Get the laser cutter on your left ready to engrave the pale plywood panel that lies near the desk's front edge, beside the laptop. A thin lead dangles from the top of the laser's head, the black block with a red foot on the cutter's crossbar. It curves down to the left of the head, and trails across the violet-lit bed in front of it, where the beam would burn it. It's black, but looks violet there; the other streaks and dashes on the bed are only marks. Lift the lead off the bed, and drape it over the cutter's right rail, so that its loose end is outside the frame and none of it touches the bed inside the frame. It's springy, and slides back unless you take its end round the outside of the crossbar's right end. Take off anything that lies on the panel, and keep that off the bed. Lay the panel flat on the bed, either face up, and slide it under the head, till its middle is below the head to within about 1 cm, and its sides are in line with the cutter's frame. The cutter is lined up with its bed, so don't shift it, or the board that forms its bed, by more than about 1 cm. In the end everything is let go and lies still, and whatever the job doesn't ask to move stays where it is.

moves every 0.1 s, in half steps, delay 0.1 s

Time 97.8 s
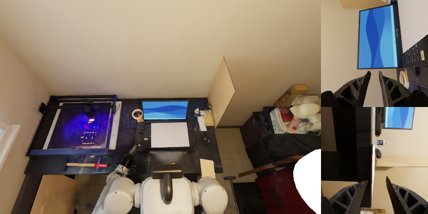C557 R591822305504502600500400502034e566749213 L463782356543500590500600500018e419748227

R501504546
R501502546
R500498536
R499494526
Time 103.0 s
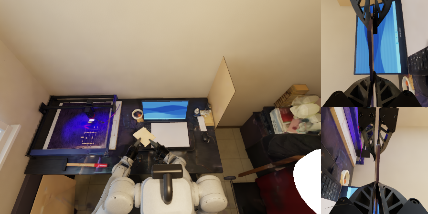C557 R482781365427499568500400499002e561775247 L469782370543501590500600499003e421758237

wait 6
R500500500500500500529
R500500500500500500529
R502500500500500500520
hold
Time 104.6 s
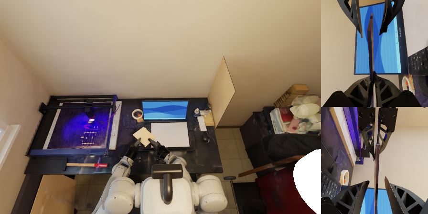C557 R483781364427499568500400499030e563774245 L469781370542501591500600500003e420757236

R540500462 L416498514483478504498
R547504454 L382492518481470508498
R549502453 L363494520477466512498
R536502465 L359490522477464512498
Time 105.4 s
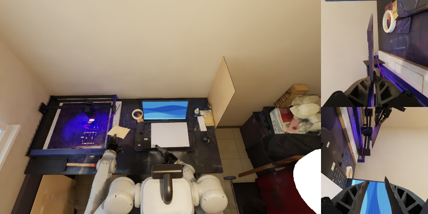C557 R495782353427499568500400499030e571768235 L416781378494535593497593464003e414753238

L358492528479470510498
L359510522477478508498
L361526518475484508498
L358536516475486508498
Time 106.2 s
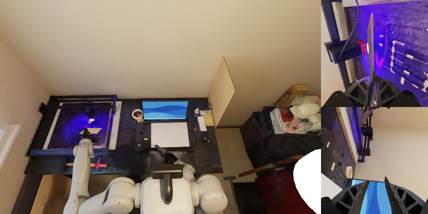C557 R495782353427499568500400499030e571768235 L363795385470563571501575434003e401747261

L440546552
L468536559
L482522560
L494510562
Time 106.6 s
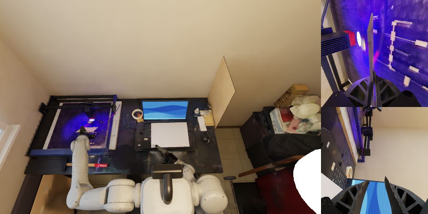C557 R495782353427499568500400499030e571768235 L355804396468564570501574432003e401748276

L496506560
L499502546
L501498532
L501498514
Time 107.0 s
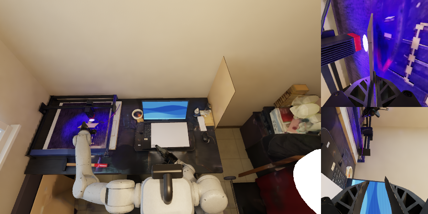C557 R495782353427499568500400499030e571768235 L354805404468564570501574433003e403750284

L499500506
hold
hold
hold
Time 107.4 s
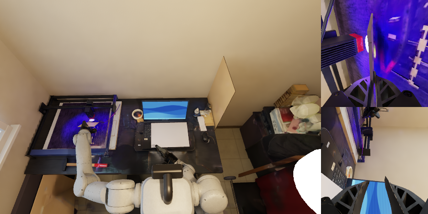C557 R495782353427499568500400499030e571768235 L354805404468564570501574433003e404750285

hold
L500502498500500500534
L500502498500500500534
L499512490501496494524
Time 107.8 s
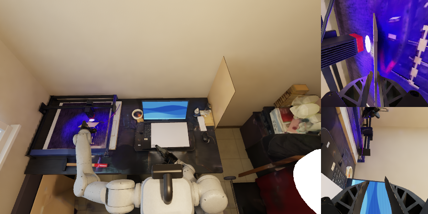C557 R495782353427499568500400499030e571768235 L354805404468564570501574433031e404750285

L498520484501492490506
L496530476501488486500
L497536470504486484500
L501530466504488484500
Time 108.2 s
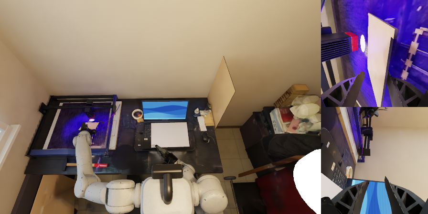C557 R495782353427499568500400499030e571768235 L354810401469565569513575435036e405752283

L507522467501490486500
L509512469501490488500
L513508469501490490500
L511506475501494492500
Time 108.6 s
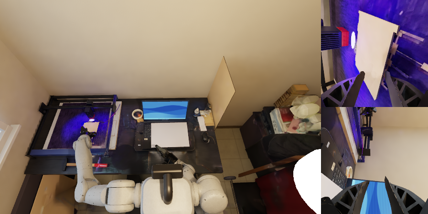C557 R495782353427499568500400499030e571768235 L356812395469566568524575438036e405754278

L510504481501496494500
L503502488
L502502496
hold
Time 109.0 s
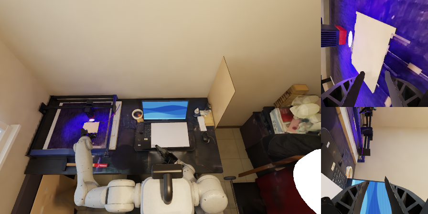C557 R495782353427499568500400499030e571768235 L357813393470567568527574439036e405754275

hold
L502504496500500500464
L505508492500498500464
L505508492500498500479
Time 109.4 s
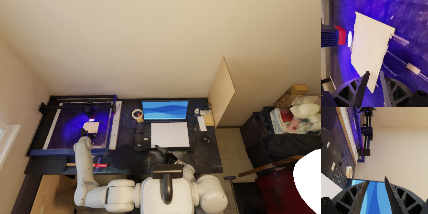C557 R495782353427499568500400499030e571768235 L357813392470567568527574439002e406754275

L505508494
L503506494
L505506492500498500500
L505506492
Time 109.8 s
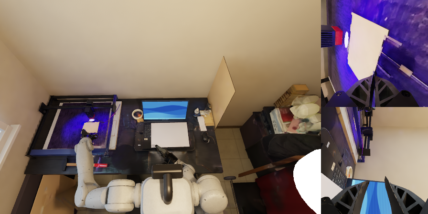C557 R495782353427499568500400499030e571768235 L358814391469567568528574439000e406755274

L505508492500498500500
L503508494
L502508496
L502510496500498500500
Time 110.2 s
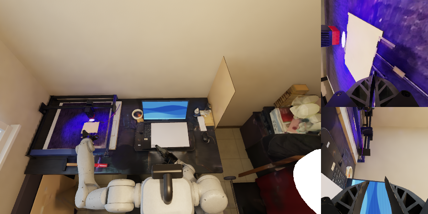C557 R495782353427499568500400499030e571768235 L359816390469567567528574439000e407756273

L503510494
L502510496
L500510498
L500512498
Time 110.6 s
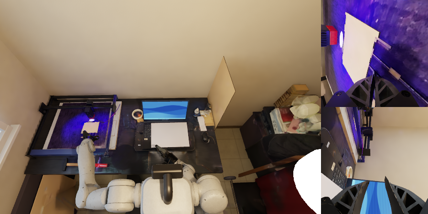C557 R495782353427499568500400499030e571768235 L359817390468567567529574440000e407756273

L500512498
L502516496
L500500500500500500500
L500500500
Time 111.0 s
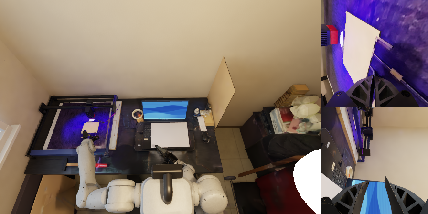C557 R495782353427499568500400499030e571768235 L359817390468566568529575441000e407757273

hold
hold
hold
L500502504
L499500510
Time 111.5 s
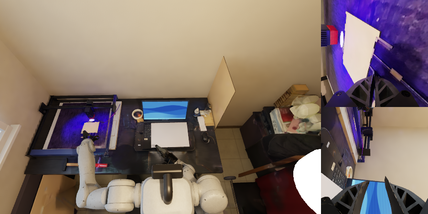C557 R495782353427499568500400499030e571768235 L359817391468566568529575441000e408757274

L498500520
L499500530
L498500536
L500500536
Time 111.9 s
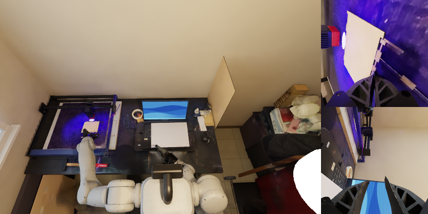C557 R495782353427499568500400499030e571768235 L358817397468566568529575440000e408756280

L501498534
L500498536
L500498536
L500498536
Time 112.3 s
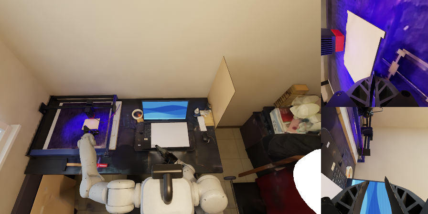C557 R495782353427499568500400499030e571768235 L357817402468566567529575440000e410756287

L501498532
L499498526
L500498516
L501498506
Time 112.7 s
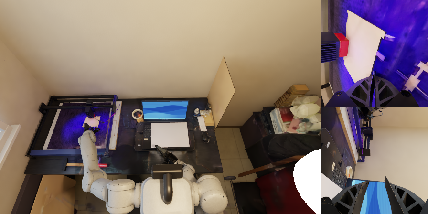C557 R495782353427499568500400499030e571768235 L357817407468567567529575440000e411755292

hold
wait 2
L501498508
L500500516
L499500526
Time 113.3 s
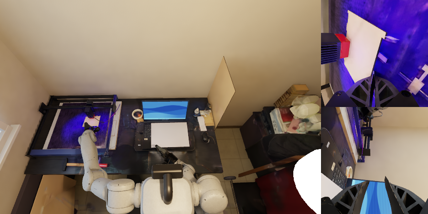C557 R495782353427499568500400499030e571768235 L357817408468566568529575440000e412755295

L501498530
L501498532
L501498534
L501498528
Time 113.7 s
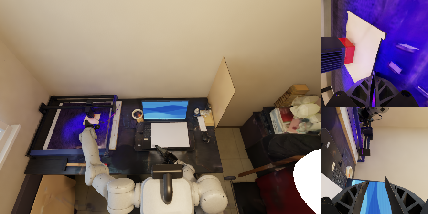C557 R495782353427499568500400499030e571768235 L356817414468566568528575440000e413752301

L504498522
L501498512
L501498506
hold
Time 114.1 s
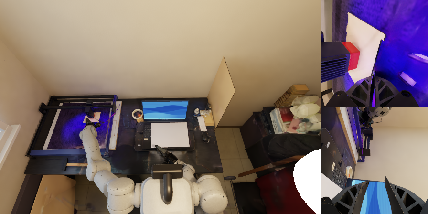C557 R495782353427499568500400499030e571768235 L357817417468566568529575440000e415751305

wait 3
L501496494502500500530
L499494488500500500530
L495484467498500500521
L497478447
